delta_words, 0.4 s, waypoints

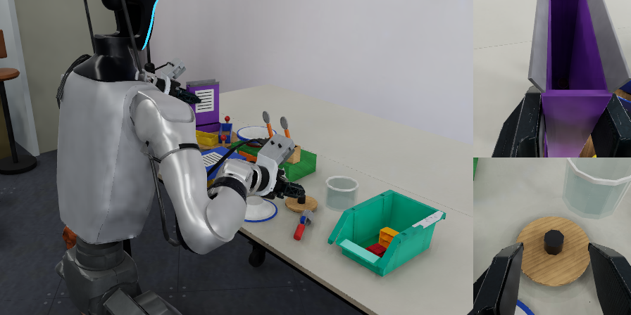R 114 471 929, 68 47 56, 64 0 -77, 42. L -113 411 1347, 83 40 40, 44 0 -90, 24. Camera 526, 0 40 92, 100 0 0

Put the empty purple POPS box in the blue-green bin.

R left 15 up 10 away 6 tipaway 9 ccw 9 tipleft 1 L right 22 up 28 near 89 tipnear 11 cw 23 tipright 10 close 24
